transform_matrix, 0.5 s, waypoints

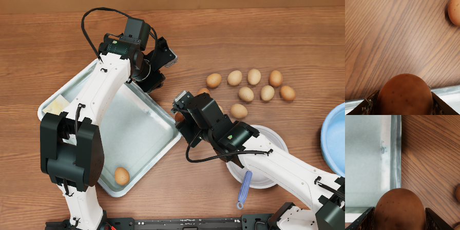R 291 1 113, 47 43 -77, 69 -73 2, 40. L 417 83 116, 18 -31 -93, -82 -58 3, 44. Camera 27 33 898, 34 0 -94, -3 -100 -1
right matrix: 0.555 0.685 0.471 0.291 0.537 -0.728 0.426 0.001 0.635 0.016 -0.772 0.113; gripper: 0.040
left matrix: 0.547 -0.817 0.184 0.417 -0.757 -0.576 -0.309 0.083 0.359 0.030 -0.933 0.116; gripper: 0.044

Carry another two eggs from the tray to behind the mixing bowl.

right matrix: 0.785 0.084 0.614 0.318 0.064 -0.996 0.055 -0.139 0.617 -0.003 -0.787 0.116; gripper: 0.037
left matrix: 0.542 -0.818 0.191 0.415 -0.767 -0.575 -0.285 -0.019 0.343 0.008 -0.939 0.115; gripper: 0.041
